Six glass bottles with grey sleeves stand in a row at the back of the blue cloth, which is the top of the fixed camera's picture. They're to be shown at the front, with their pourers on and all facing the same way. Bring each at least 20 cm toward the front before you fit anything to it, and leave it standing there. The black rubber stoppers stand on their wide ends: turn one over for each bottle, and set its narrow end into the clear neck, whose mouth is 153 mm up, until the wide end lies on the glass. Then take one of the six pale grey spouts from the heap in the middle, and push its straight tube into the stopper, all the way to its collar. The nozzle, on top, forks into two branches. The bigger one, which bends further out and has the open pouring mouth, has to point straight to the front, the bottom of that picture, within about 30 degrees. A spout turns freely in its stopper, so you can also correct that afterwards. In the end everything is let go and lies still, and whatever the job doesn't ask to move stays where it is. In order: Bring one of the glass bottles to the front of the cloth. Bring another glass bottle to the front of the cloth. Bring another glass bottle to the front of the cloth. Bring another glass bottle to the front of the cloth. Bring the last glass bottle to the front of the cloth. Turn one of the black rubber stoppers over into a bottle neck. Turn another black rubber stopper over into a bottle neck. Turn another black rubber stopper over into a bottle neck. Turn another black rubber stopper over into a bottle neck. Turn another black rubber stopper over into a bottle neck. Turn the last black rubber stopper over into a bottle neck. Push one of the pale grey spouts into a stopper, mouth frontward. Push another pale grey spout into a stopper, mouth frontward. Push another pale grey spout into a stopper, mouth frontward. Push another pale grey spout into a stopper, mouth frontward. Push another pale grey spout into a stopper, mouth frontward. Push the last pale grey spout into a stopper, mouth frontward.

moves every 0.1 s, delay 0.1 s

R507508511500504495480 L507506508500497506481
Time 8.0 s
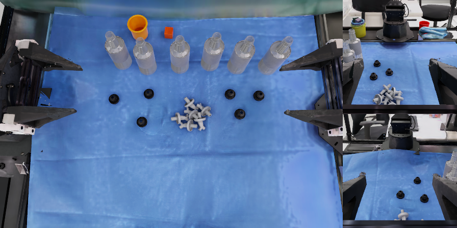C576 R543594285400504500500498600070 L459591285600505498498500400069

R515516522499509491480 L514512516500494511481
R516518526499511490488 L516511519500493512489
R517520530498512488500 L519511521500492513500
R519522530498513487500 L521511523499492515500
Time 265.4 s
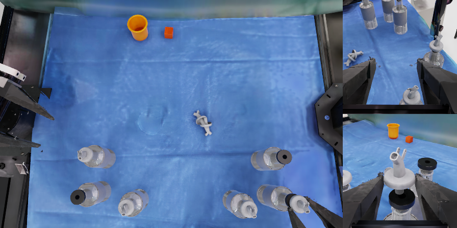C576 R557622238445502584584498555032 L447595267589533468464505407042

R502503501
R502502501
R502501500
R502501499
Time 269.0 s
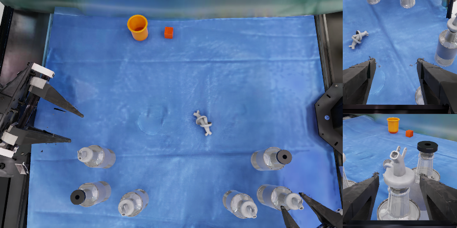C576 R558630238445502583583498555042 L457606271579555473461511409042

R503488495 L514508505504502506500
R502490495 L508503504501501503500
R500494496 L503497502
R499494497 L502496501
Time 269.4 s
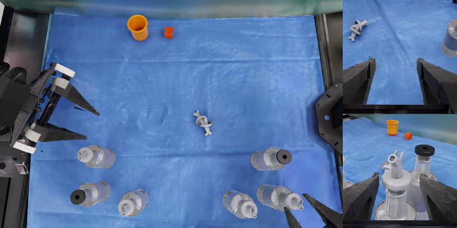C576 R559628238445501583583496555042 L461609272574561473458512410042

R498494497 L501496500
R498494497 L501496501
R499496498 L500497500
R499497499 L500497500
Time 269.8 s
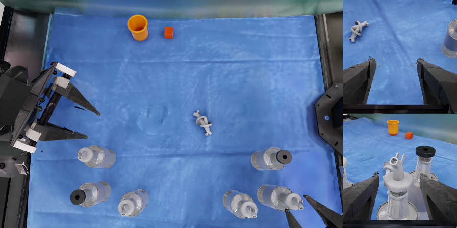C576 R558627237445502583583498555042 L461608272575561473458512410042

hold
hold
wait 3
L511510504502502506500
L522519508504504512500
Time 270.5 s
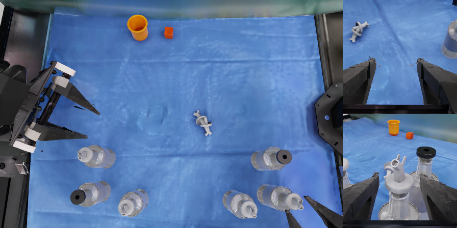C576 R558626237444502583583498556042 L462608272574561472457512411042

L521519509504504512500
L522520509503505511500
L525523508502507512500
L525522508501507512500
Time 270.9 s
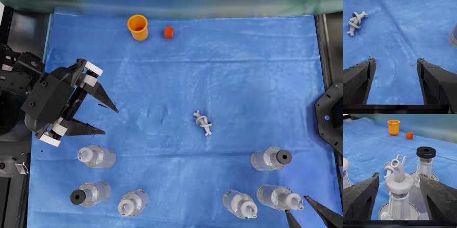C576 R558626237444502583583498556042 L470616276562573471449509414042

L526522509500508511500
L527524509500509510500
L527524510500509509500
L528524510499510508500
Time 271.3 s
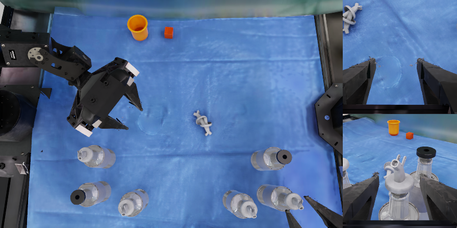C576 R558626237444502583583498556042 L481626280547581466438502422042

L529524510498511507500
L529523510497511507500
L529523509497511505500
L529523509496512503500
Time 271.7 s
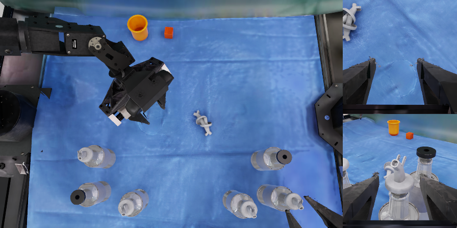C576 R558626237444502583583498556042 L490634283536584459429496430042

L529522509496512503500
L529522510496512501500
L530520509496512499500
L529520509495512499500
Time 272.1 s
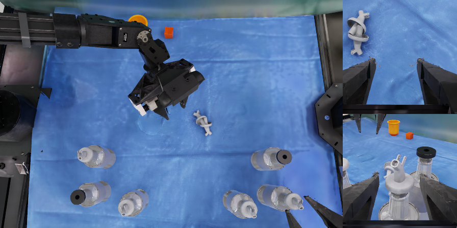C576 R558626237444502583583498556042 L501644287527583451419492442042

L518510505496508499500
L516508505497507498500
L516506504497508496500
L517507505497508496500
